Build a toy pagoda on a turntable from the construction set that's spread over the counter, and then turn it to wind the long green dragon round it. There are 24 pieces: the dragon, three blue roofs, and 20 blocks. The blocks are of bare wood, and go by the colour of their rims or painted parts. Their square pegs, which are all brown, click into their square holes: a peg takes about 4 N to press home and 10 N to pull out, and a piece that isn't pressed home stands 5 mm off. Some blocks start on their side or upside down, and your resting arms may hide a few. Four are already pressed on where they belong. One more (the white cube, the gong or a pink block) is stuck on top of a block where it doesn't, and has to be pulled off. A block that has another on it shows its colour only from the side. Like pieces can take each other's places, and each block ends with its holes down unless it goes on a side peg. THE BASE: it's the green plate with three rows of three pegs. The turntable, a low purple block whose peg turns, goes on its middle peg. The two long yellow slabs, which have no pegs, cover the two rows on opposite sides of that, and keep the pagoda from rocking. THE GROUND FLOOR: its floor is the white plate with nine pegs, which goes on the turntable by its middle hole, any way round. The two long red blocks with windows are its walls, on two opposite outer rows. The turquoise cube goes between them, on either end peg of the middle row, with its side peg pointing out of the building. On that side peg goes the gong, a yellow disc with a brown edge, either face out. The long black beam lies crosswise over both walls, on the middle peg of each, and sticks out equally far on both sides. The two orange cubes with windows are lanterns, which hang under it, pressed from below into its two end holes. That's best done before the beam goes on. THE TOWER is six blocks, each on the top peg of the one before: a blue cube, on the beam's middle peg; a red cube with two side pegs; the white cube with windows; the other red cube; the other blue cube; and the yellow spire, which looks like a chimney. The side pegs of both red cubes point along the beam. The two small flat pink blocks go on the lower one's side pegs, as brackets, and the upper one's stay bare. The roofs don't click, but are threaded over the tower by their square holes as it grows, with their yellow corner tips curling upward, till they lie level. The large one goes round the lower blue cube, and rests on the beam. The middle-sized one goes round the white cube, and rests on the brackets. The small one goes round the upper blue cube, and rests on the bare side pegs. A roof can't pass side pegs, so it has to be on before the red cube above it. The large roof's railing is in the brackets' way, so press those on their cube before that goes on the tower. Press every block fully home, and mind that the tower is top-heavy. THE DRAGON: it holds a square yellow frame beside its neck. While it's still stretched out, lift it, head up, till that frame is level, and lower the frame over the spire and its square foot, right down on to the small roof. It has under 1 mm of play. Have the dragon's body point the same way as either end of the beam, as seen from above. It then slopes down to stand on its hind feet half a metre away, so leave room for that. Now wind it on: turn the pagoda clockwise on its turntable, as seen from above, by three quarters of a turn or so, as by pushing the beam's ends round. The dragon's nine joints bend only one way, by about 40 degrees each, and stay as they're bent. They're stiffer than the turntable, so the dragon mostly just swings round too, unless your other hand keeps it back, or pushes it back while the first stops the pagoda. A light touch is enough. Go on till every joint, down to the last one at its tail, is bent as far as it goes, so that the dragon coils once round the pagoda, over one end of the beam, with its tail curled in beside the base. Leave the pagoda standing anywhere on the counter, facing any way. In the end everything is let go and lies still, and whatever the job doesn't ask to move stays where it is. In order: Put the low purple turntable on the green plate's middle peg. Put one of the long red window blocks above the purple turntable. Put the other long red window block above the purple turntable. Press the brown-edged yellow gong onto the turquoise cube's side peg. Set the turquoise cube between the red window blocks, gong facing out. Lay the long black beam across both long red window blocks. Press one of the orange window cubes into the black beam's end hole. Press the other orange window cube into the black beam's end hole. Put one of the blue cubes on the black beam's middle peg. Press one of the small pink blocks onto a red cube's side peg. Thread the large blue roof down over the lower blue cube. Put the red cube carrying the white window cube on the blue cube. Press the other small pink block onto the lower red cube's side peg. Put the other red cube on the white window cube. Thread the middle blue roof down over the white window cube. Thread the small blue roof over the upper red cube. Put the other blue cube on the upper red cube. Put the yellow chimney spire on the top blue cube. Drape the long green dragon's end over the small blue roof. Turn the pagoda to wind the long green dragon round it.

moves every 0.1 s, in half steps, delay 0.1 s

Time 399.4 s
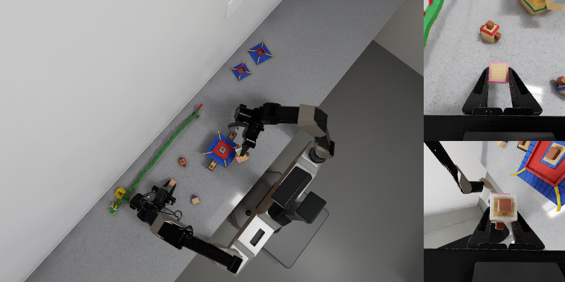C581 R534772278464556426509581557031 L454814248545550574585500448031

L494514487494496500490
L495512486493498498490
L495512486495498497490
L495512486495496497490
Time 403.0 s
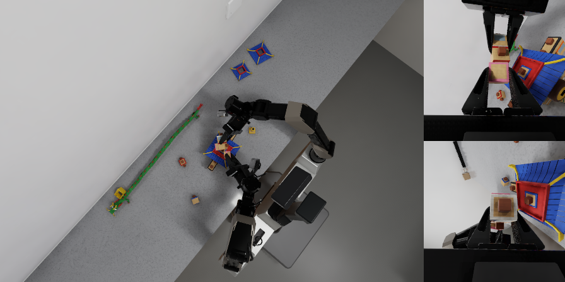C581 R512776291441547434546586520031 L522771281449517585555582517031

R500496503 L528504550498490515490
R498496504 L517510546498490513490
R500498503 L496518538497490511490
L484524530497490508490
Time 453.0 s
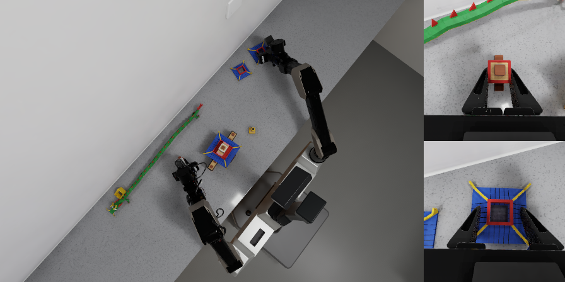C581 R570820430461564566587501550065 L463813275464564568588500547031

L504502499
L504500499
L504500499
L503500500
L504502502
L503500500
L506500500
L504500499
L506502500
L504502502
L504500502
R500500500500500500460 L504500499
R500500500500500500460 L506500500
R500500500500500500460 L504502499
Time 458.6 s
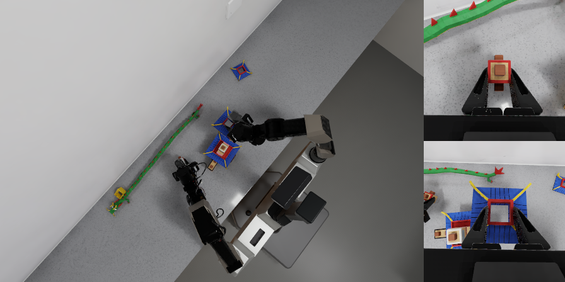C581 R518765307443569546563501577041 L463813275464565567588500547031

R474498408505486506490
R478500409505486506490
R486510433502490506490
R490522453501492504490
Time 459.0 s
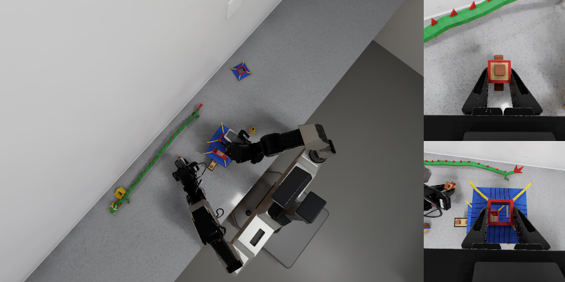C581 R513765291437565542556501583041 L463813275464565567588500547031

R499530477
R502530490
R501518499
hold
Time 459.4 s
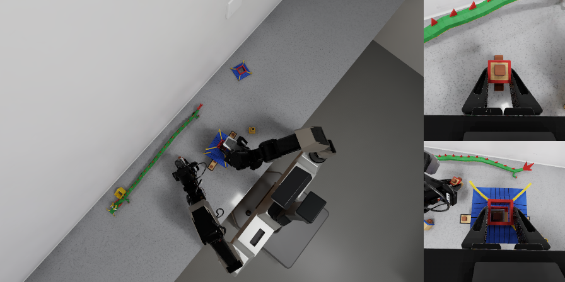C581 R513771288436565541555500584041 L463813275464565567588500547031

R499496501
R499494501
R499494501
R500496500
R502502496
R500508492500504503490
R500510492
R502514493
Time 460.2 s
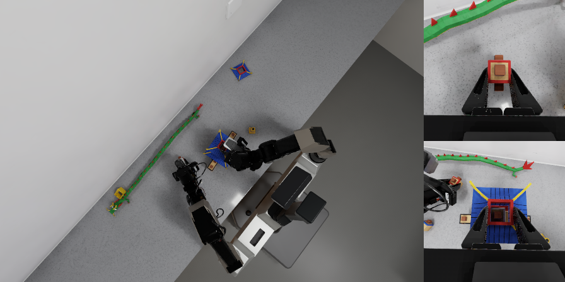C581 R513772287436564542556501583041 L463813275464565567588500547031

R499512499
R493506501
R497502503
R504502504
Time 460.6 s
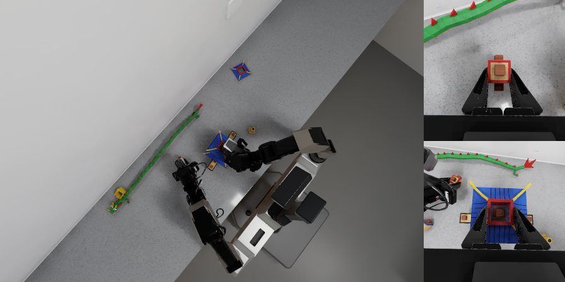C581 R513773287436564542556501583041 L463813275464565567588500547031

R504502499
R506502495
R499500493
R495500494
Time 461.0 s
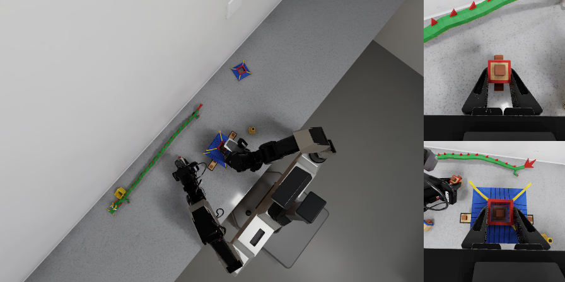C581 R514773287436564542556502583041 L463813275464565567588500547031

R496502498
R500502503
hold
hold
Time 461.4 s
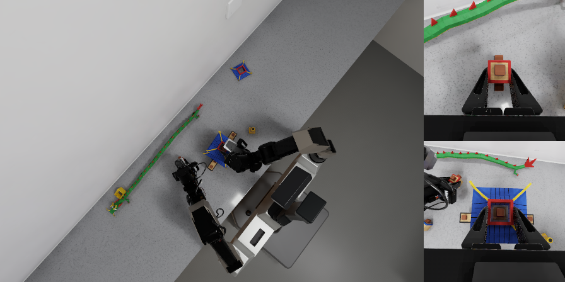C581 R513774287436564542556501583041 L463813275464565567588500547031

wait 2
R500508500
R500520500
R501530499
R501532499
R501528499501500499490
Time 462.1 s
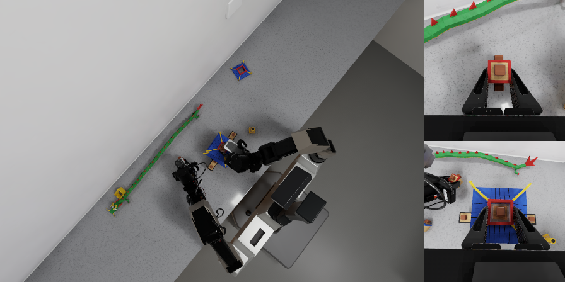C581 R514777286435563543556502583041 L463813275464565567588500547031

R500524500
R500516500
R500510500
R500504500
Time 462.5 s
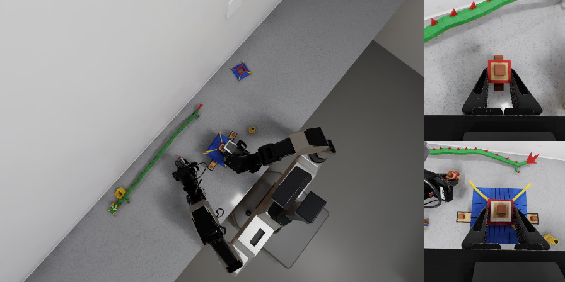C581 R514780286435563543556501583041 L463813275464565567588500547031

R500504500
R500504500
R500504500
R500504500
R500504500
R499504499
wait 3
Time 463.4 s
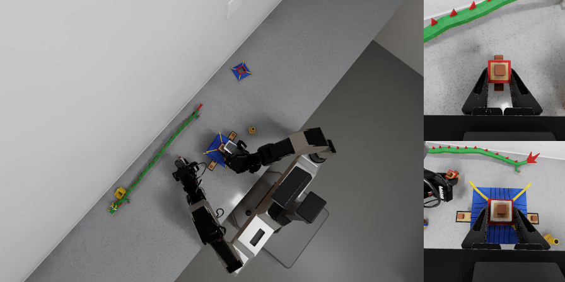C581 R514780286436563543556501583041 L463813275464565567588500547031

hold
R500500500
R501500499
R501500499500500500515
R500498500500500500515
R500498500500500500513
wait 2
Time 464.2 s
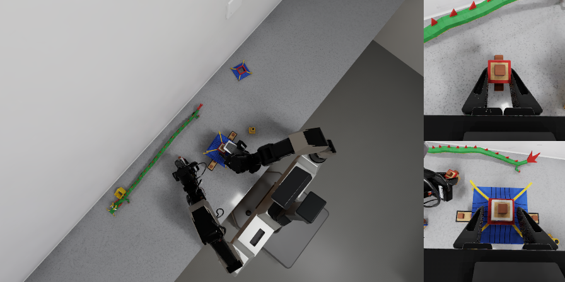C581 R514780286436563543556501583055 L463813275464565567588500547031

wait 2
L519480494497512500490
L538458488494522500490
L550432485496528501490
L558418484499530501490
